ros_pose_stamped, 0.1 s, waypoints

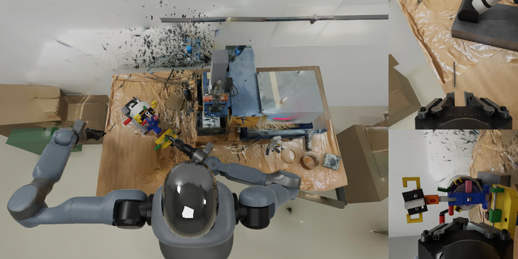R 368 141 200, 59 80 -13, -7 -10 -99, 0. L 443 534 61, 42 -22 -88, -49 -87 -1, 18. Camera -16 -15 1283, 36 1 -93, -1 -100 -1
right_pose: {position: {x: 0.3680, y: 0.1414, z: 0.2002}, orientation: {x: -0.713, y: 0.234, z: -0.206, w: 0.628}}
right_gripper: {position: 0.0000}
left_pose: {position: {x: 0.4426, y: 0.5343, z: 0.0613}, orientation: {x: 0.938, y: -0.245, z: 0.239, w: 0.055}}
left_gripper: {position: 0.0180}

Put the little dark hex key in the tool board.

right_pose: {position: {x: 0.3677, y: 0.1423, z: 0.2009}, orientation: {x: -0.713, y: 0.239, z: -0.206, w: 0.626}}
left_pose: {position: {x: 0.4467, y: 0.5363, z: 0.0593}, orientation: {x: 0.938, y: -0.243, z: 0.241, w: 0.055}}
left_gripper: {position: 0.0182}
